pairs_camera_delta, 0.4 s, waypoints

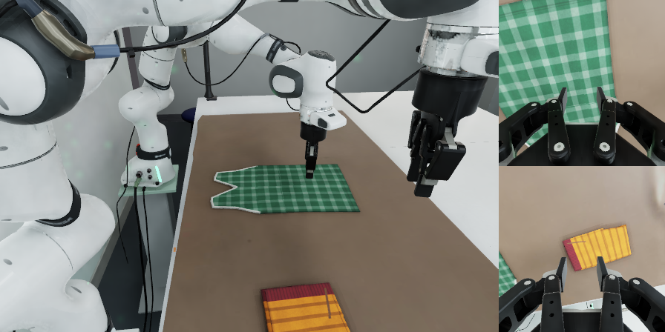R 254 24 475, 0 87 49, -19 48 -86, 40. L 184 16 970, 0 87 49, -18 48 -86, 46. Camera 595, 0 -87 -49

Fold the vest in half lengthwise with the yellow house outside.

R: position x=+0 y=+0 z=+0 rotation rx=+0.0 ry=+0.0 rz=+0.0 | L: position x=-34 y=+61 z=-32 rotation rx=+0.0 ry=-10.8 rz=-5.9 grip=-1
